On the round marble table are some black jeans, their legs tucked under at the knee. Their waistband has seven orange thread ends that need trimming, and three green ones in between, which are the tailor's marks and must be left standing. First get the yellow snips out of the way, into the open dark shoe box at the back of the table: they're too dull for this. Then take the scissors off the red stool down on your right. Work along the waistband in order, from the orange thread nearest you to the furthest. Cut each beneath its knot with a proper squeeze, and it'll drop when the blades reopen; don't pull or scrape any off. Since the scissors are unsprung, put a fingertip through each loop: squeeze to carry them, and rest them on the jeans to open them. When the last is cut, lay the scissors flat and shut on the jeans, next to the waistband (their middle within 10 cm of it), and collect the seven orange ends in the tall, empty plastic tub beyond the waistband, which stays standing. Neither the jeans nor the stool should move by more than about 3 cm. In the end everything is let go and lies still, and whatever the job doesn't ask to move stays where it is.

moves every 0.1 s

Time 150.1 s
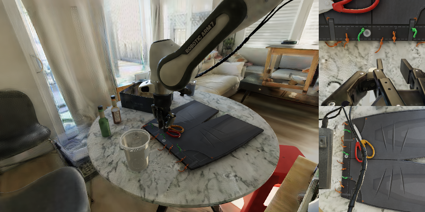C527 R499602387500600500558500419034e587475336

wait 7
R498501500
R498501500
R498501500
R491501514500505500495
R485501527500509500495
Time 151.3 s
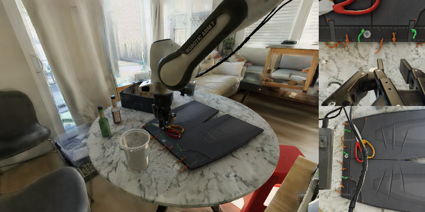C527 R500602389500600501557501418030e587475336

R482501531499511500500
R477505537499514499500
R473508540499516499500
R474509536499515499500
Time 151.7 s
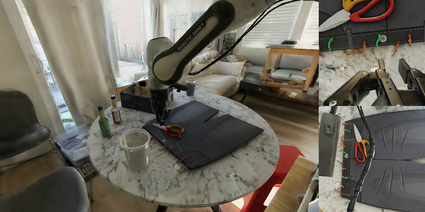C527 R496601399500600501548501412028e584479341

R476522531499513499500
R479533527499512499500
R483534520499510499500
R486540514499507500500
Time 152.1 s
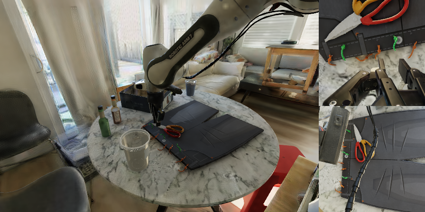C527 R492608406501600500540500408028e579485347

R488541509499505500500
R489540506500504501500
R489529505501503501500
R490525505501503502500
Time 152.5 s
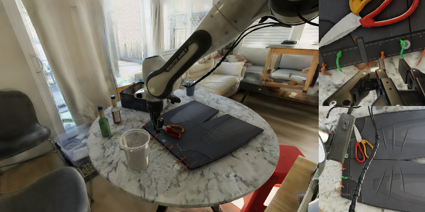C527 R492619406502600499539498408028e575491351

R490521505501503502500
R491517506501503502500
R492517505501503502500
R493516504501503501500
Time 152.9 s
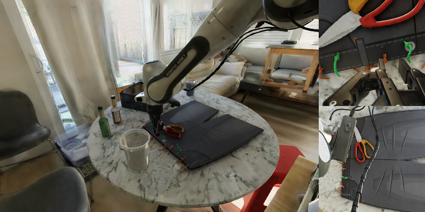C527 R491623406502600499539498408028e574493352

R493513504501503501500
R493512504501503501500
R493512504501504502500
R493512504501504502500
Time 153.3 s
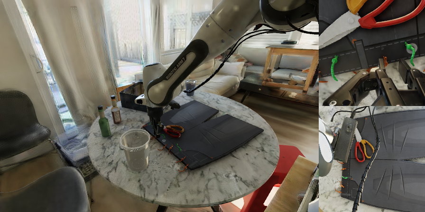C527 R491625406502600499539498408028e573494353

R493512504501503502500
R493511503501503501500
R493511503501503501500
R493509503501503502500
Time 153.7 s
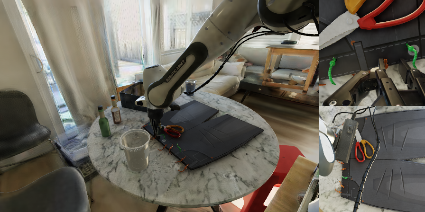C527 R491627406502600499539498408028e573495353

R493507504501503502500
R493505504501503502500
R493505504501503501500
R493504504501503501500
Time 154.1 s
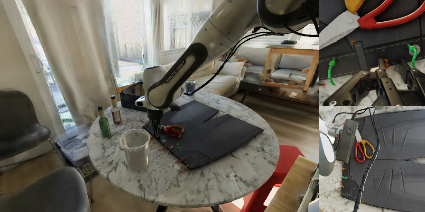C527 R491628406502600499539499408028e572495353

R493504504501503501500
R494504503501503501500
R496504502
R498504501
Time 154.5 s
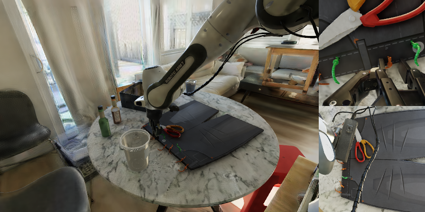C527 R490628407501600500536500407028e572496354

R499504500
R500504500
R500504500
R500504500
R500504500
R500504500
R500504500
R500504500
R500504500
R500503500
R500502500
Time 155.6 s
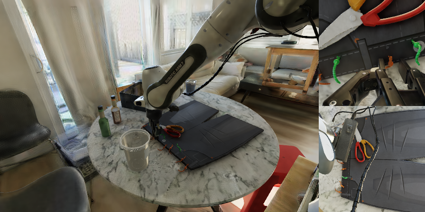C527 R490628407501600500536500407028e572496354

R500502500499500500472
R500502500499500500472
R501500499499500500475
R503498499499500500485
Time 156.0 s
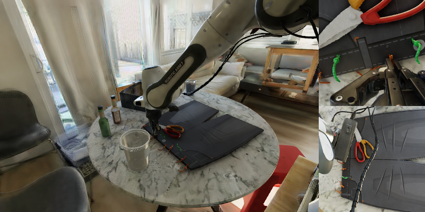C527 R489628407501600500536500407006e572496354

R503498499499500500494
R503498499499500500494
R503498499499500500494
R503498499
R503498499
R503498499
R503498499
R502496498
R501494498
R498488495
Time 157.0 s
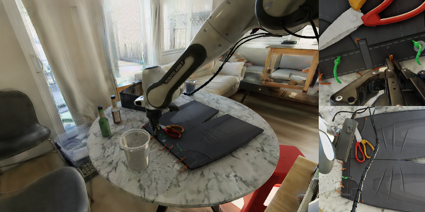C527 R489628408500600500536500407006e572496354

R495482492
R494458492
R495435492
R498416493
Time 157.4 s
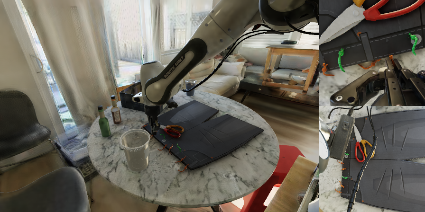C527 R488620407500600500535500406006e573493352

R501430493
R503429491
R499434479499501500494
R494432468498503500494
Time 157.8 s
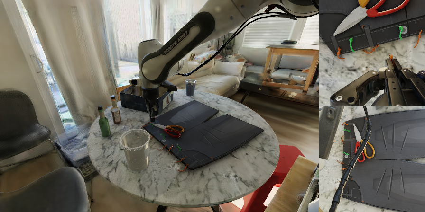C527 R486601406500600501534501406006e578485346

R489445457498505499494
R487460450499507499494
R485474446499508499494
R491485457499507499494
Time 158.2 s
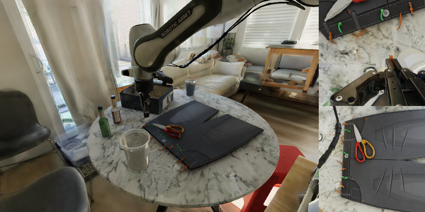C527 R481591396499600500529501404006e579481341

R493490458499508499494
R493491457499509499494
R490491452500509499494
R492490459500507499494
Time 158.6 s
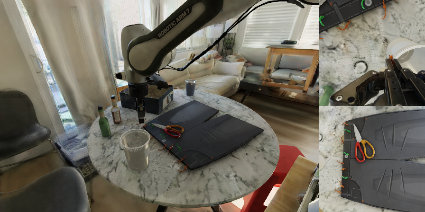C527 R476591384500600499521499402006e578480338

R492495459500507499494
R492500459500508499494
R491504459501509500494
R493502467501506500494
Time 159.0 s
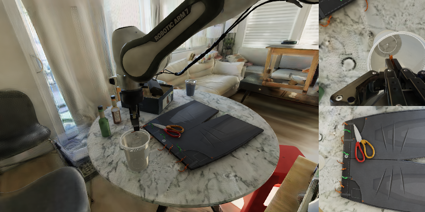C527 R473593373501600499514499401006e576480335

R495508478501504501494
R498513489
R500516495
R500517497
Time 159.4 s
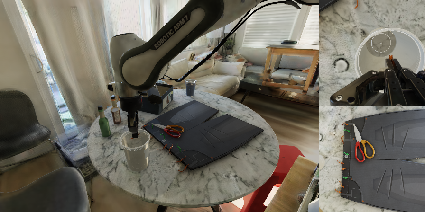C527 R472598369500600498512498401006e575481334

R499514498
R499510499
R499507499
R499505499
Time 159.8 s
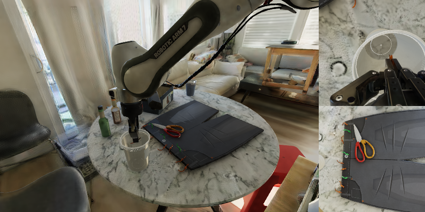C527 R472602369500600497511497401006e573482336

R499505499
R499505499
R499503499
R499500499503500500518
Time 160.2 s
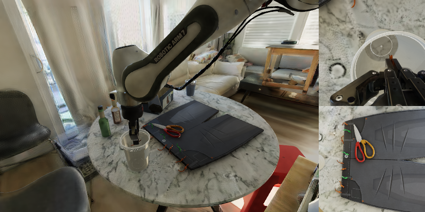C527 R473605369500600497511497401007e573483336

R499497499503500500518
R499496499503500500517
R498495499503500500507
R498495499
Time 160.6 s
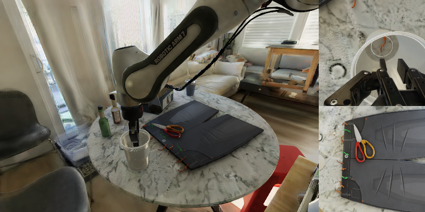C527 R472605369501600498511498401024e572483336

R499495499
R500495499
R501495500
R501496501
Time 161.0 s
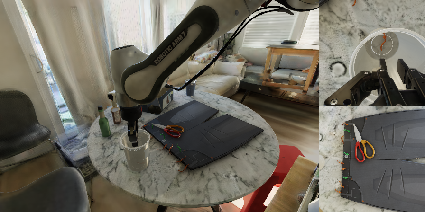C527 R472604368500600500511500401024e572483336

R502498501
R502499500
R503501499
R502501499
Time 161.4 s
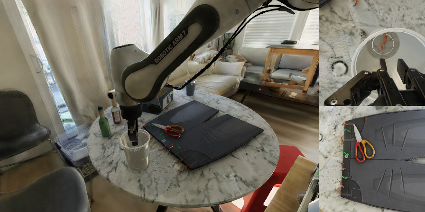C527 R472604369500600500511500401024e572483335

R502501499
hold
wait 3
R501478504
R501456509
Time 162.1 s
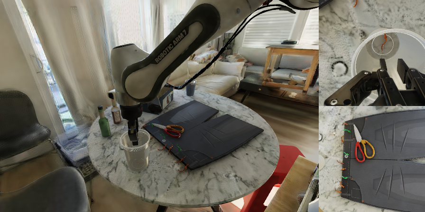C527 R472602369500600501511501401024e573482335

R501458523
R501467535
R500484544
R498498534496499500500
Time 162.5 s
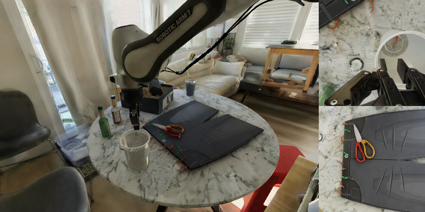C527 R474591379500600504509504401024e576480335

R496505535496499500500
R493507536495498500500
R491507542495498500500
R490507534495498500500
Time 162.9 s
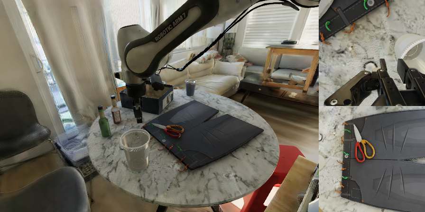C527 R475591389501600504509504400024e576482338

R490507537495498500500
R490507539495498500500
R490507544496498500500
R490507536496498501500
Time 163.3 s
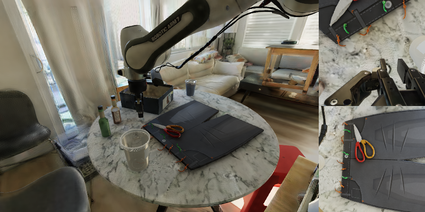C527 R475591402501600503509503400024e573486343

R490508538496498501500
R490508540496498501500
R491507546496498500500
R491507537496498500500
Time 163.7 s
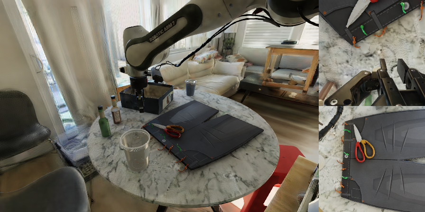C527 R475592413501600503509503400024e571492348

R491512539496498501500
R491516541496498501500
R492519546496498501500
R492517536496498501500
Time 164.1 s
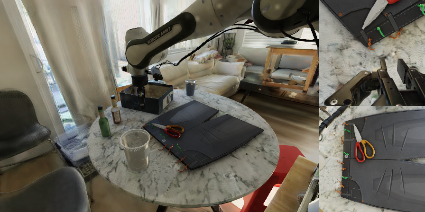C527 R475594424501600503508503400024e569498353

R492529529496498501500
R492539521497498501500
R492548518497498501500
R493539515497498501500
